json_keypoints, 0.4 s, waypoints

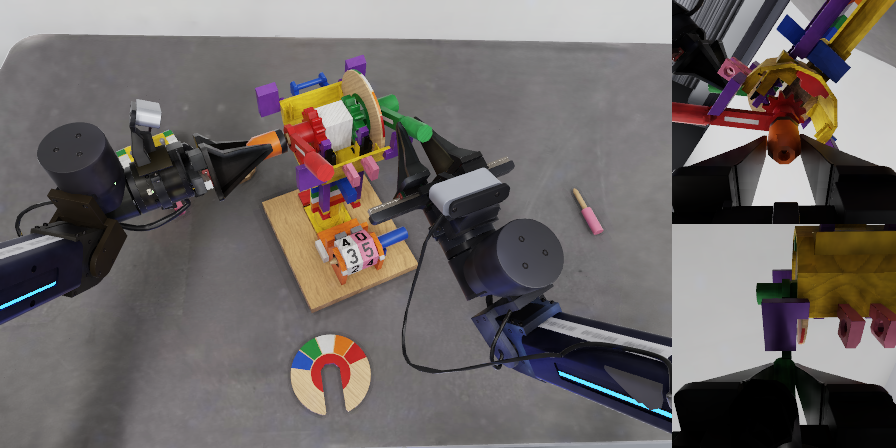R 376 -91 280, 88 41 24, -43 90 1, 18. L 380 79 238, 43 -90 -1, 71 35 -61, 27. Camera 8 -2 700, 51 -2 -86, 0 -100 2
{"right": {"points": [270.7, -140.4, 251.9, 384.4, -108.1, 280.2, 368.3, -74.0, 280.6]}, "left": {"points": [327.8, 187.0, 239.3, 396.6, 87.2, 223.6, 363.2, 70.7, 252.3]}}

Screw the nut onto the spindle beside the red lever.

{"right": {"points": [271.5, -141.9, 251.8, 380.9, -100.5, 280.3, 372.2, -82.5, 280.5]}, "left": {"points": [326.8, 187.5, 238.7, 388.0, 83.9, 241.0, 370.7, 75.5, 235.5]}}
